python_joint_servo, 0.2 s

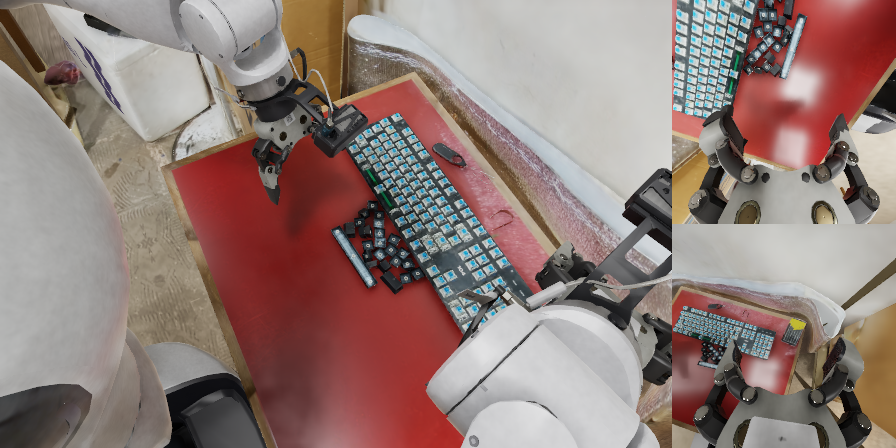R joints -67 -50 76 -129 -58 26 71, 485 -229 287, 82 12 -56, 15 -99 2, 121. L joints 45 -35 -34 -112 32 -25 -61, 359 152 118, 13 -40 -91, -95 -30 0, 118. Camera 166 -239 713, 27 43 -86, 85 -53 0
right.servo_j([-1.177, -0.865, 1.323, -2.253, -1.017, 0.454, 1.235])
right.gripper.move(0.121)
left.servo_j([0.789, -0.607, -0.593, -1.955, 0.558, -0.432, -1.066])
left.gripper.move(0.118)

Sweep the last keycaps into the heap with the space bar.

left.servo_j([0.817, -0.535, -0.617, -2.002, 0.535, -0.394, -1.045])
left.gripper.move(0.121)
